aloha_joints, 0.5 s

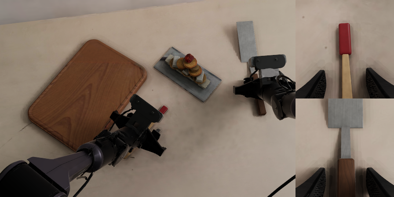R joints -16 115 -47 -15 -13 10, 427 -354 12, 63 -4 -78, -6 -100 0, 48. L joints -47 119 -60 2 -3 2, 337 -32 13, 44 -44 -78, -73 -68 -3, 49. Camera 7 17 949, 40 -6 -91, -14 -99 0
[-0.826, 2.075, -1.046, 0.038, -0.061, 0.026, 0.49, -0.281, 2.002, -0.818, -0.254, -0.223, 0.171, 0.48]

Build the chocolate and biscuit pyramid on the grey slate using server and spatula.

[-0.825, 2.075, -1.044, 0.116, -0.064, -0.044, 0.51, -0.281, 2.002, -0.818, -0.250, -0.233, 0.164, 0.50]
